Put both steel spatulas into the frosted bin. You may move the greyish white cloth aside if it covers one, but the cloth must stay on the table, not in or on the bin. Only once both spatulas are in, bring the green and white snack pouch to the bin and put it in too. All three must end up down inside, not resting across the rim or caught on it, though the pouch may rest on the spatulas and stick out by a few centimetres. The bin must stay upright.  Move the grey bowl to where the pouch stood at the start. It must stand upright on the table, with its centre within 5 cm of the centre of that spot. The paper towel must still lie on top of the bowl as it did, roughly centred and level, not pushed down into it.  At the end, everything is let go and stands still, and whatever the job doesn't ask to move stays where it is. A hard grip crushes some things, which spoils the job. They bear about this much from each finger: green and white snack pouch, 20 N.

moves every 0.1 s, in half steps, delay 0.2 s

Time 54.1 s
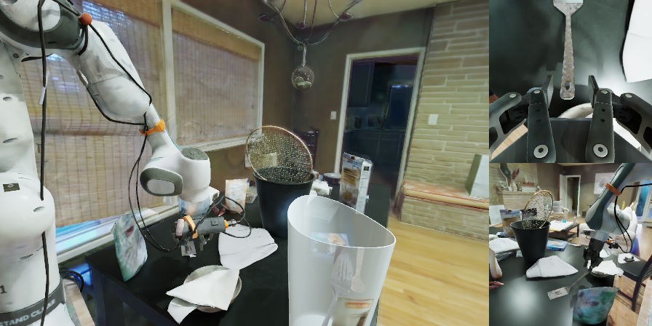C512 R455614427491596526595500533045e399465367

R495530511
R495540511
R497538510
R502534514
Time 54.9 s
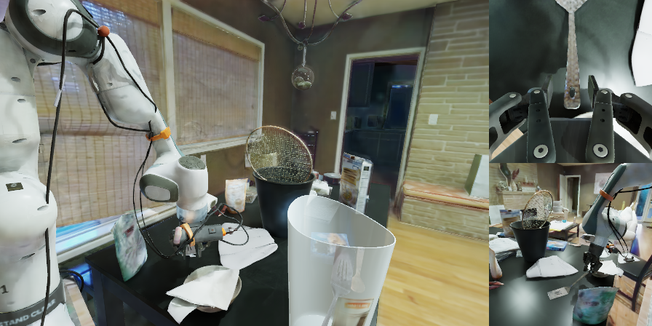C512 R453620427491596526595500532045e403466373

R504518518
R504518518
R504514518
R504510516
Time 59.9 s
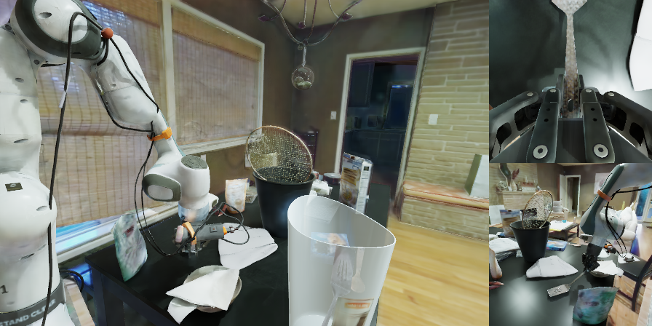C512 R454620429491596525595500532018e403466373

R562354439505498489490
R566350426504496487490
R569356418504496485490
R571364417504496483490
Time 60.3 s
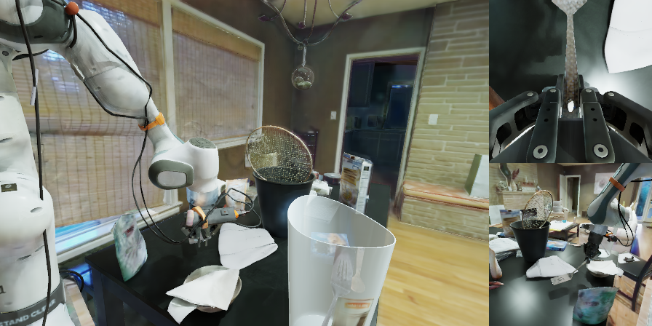C512 R464605424494597524594497534018e396464362

R576370419502496484490
R580374420502494484490
R584378420500492484490
R586380419500490484490
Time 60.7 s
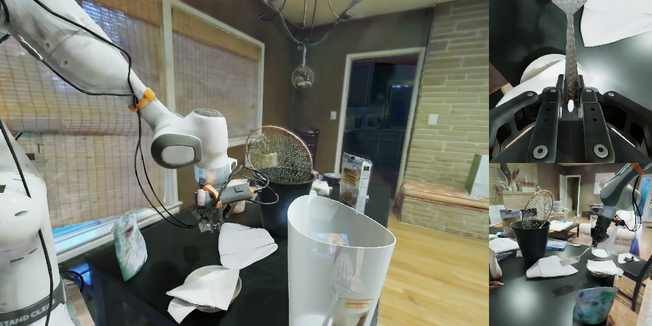C512 R476586413502597525593489535018e385463350

R588382419500490484490
R590384419500488484490
R592386419500488484490
R592388419498488484490
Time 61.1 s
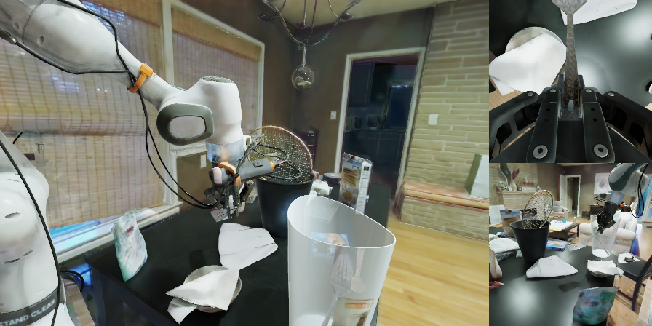C512 R490570401509596525591482537018e380464345

R594388418498488484490
R596390418496488482490
R598392420496486482490
R602396419494486485490
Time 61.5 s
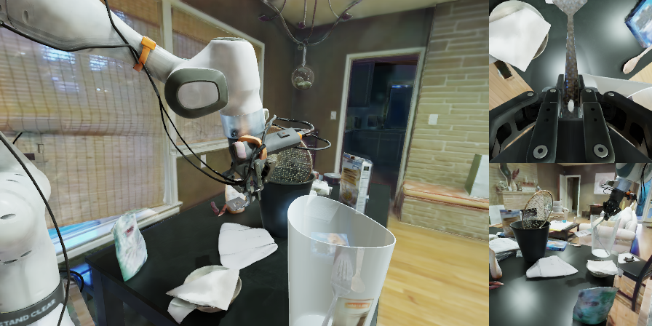C512 R503553389516595526589474539018e380464343

R604398421494486485490
R608398420492486485490
R610400422492486485490
R613400424490486485490
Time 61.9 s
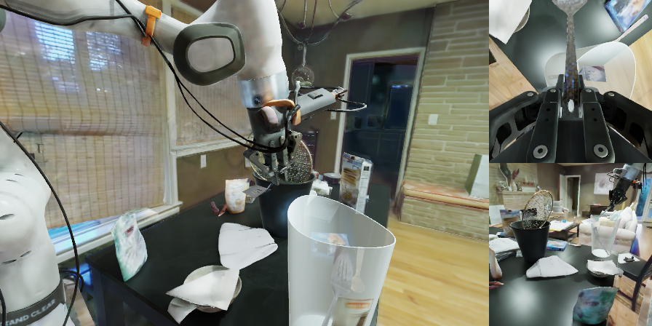C512 R517538376524594525585467542018e383464343

R615402427490484485490
R618402431488484484490
R613420442486482484490
R607438453482482484490
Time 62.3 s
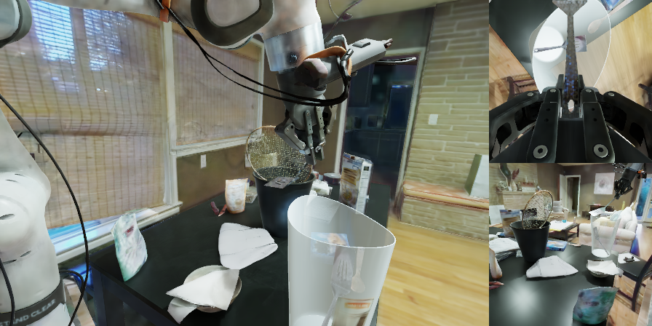C512 R531523363531593521580463547018e390464346

R601454460482480484490
R577470475486484490490
R567508487481482491490
R558542498474480489490
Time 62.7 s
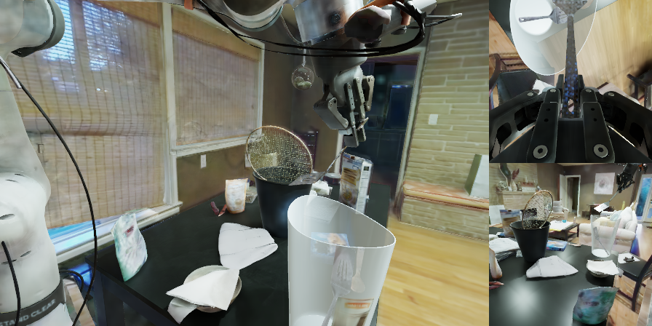C512 R545514353537592514574461555018e400464350

R553554503474480487490
R538570511472480488490
R521580523470480490490
R508588531470478490490
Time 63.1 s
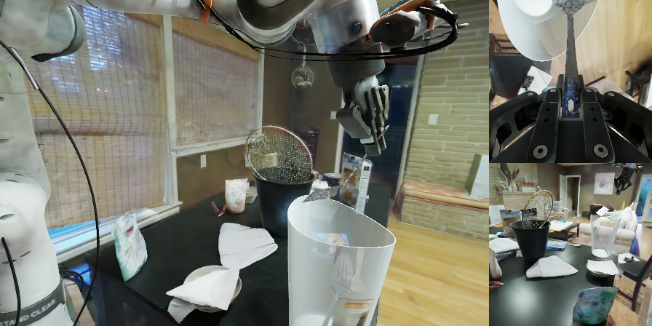C512 R552519352540591506569466564018e406465354

R502568530479482491490
R498570533481484491490
R496572531481486491490
R495580535479486491490
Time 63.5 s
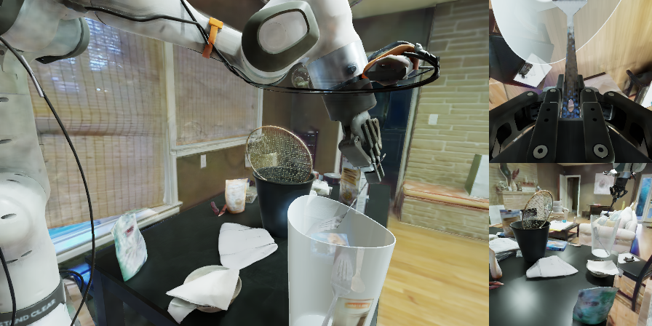C512 R554532354542591496562474574018e407465356

R495566533485488492490
R495570533487488492490
R496574531487488492490
R496584531484488490490
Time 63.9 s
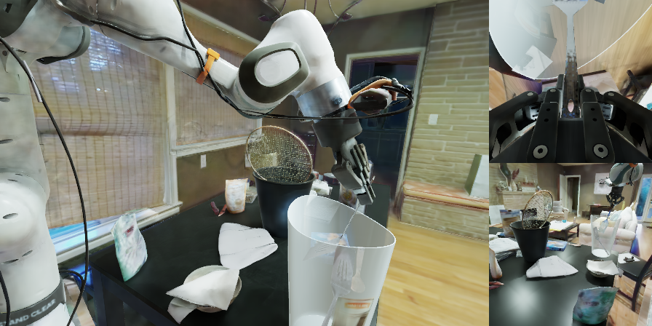C512 R554543358545589489557481580018e408466357

R496570529487490492490
R496574529489490491490
R498578529491490493490
R498582529491490493490
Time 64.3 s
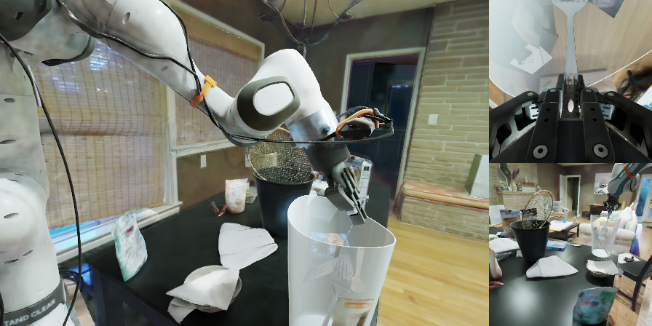C512 R553555360548586483553487584018e410466359

R498586527493490493490
R499580524493492493490
R499566520495494495490
R500554516499496494490
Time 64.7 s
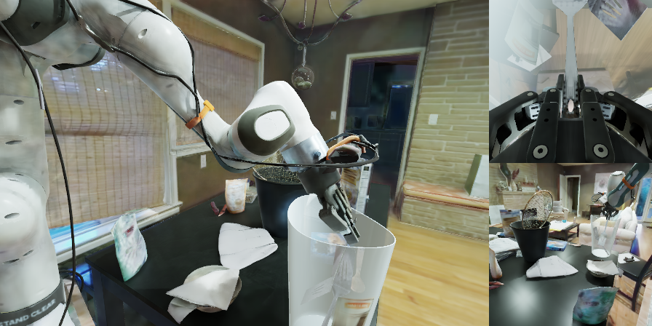C512 R552567363551584480549492587018e414468362

R502542514501496496490
R504534512
R501528510
R501518510
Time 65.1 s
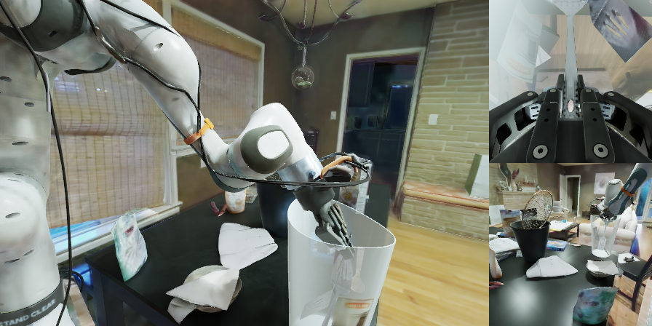C512 R552575364552583478547493588018e418469364

R501516510
R501516510
R501518510
R499520508501496496490
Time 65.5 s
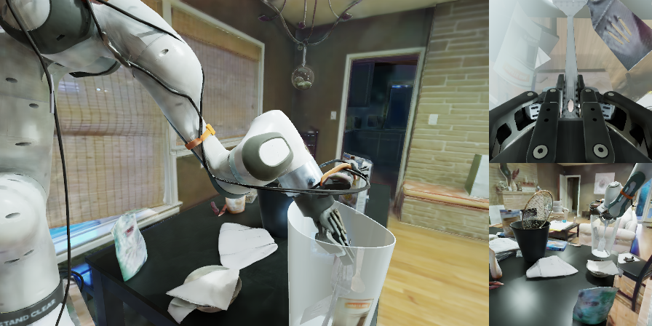C512 R552578364552583478547494588018e419470366

R499518508
R499514510
R499508510
R499504510504498497516
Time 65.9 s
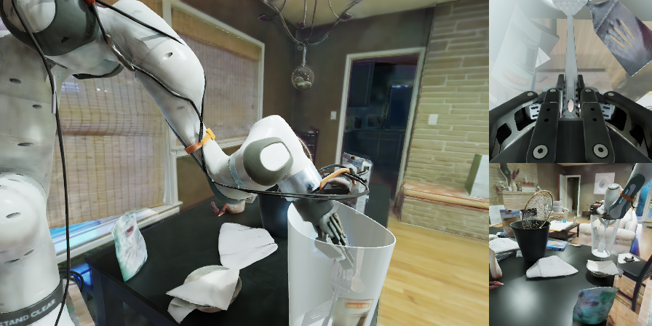C512 R552581364552582478547494588018e421471366

R499502510504498497516
R499500510504498497516
R499502508504498497508
R497504505
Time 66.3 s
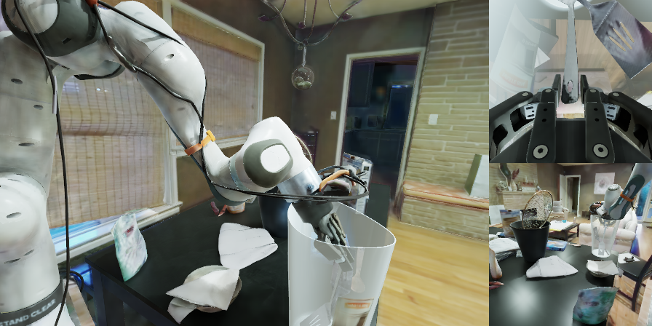C512 R552581364553582478546493588030e421471367

R496504503
hold
hold
hold
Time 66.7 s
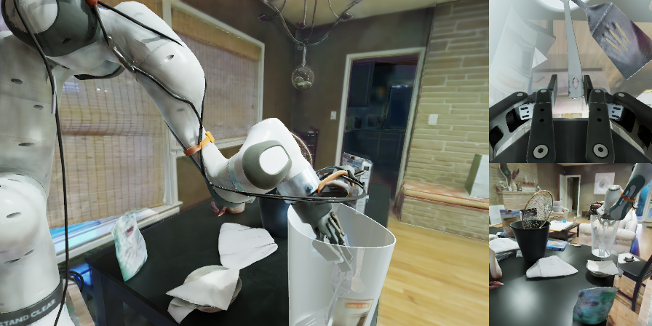C512 R552582365554582480546492589034e421471366

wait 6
R499472504
R495446509
R486410518500502502500
R475384524
R448368535499508506500
R423362545501510508500
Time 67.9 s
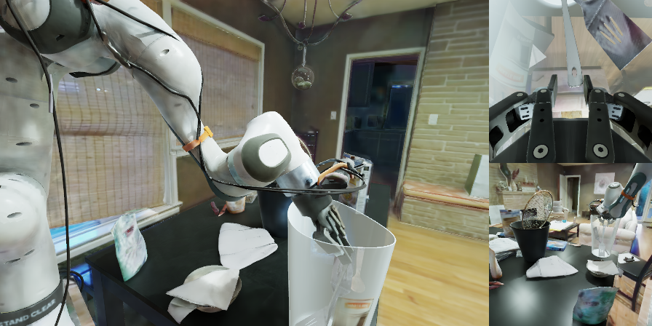C512 R552576367555581480546491588034e418470365

R394376553503516510511
R374390556506520511511
R372420550506522511518
R375446544505520509509
